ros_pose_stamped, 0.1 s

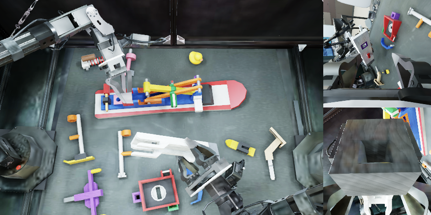R 13 -31 176, 82 57 -6, -34 41 -84, 51. L 121 115 228, -76 -42 -50, 39 32 -86, 60. Camera -127 -7 849, 35 5 -94, 3 -100 -4
right_pose: {position: {x: 0.0130, y: -0.0314, z: 0.1760}, orientation: {x: -0.525, y: 0.502, z: -0.137, w: 0.673}}
right_gripper: {position: 0.0506}
left_pose: {position: {x: 0.1209, y: 0.1150, z: 0.2278}, orientation: {x: -0.405, y: -0.766, z: 0.418, w: 0.274}}
left_gripper: {position: 0.0599}

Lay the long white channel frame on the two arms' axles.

right_pose: {position: {x: 0.0440, y: -0.0208, z: 0.1981}, orientation: {x: -0.479, y: 0.465, z: -0.206, w: 0.716}}
right_gripper: {position: 0.0085}
left_pose: {position: {x: 0.1114, y: 0.0900, z: 0.2351}, orientation: {x: -0.347, y: -0.752, z: 0.448, w: 0.336}}
left_gripper: {position: 0.0605}
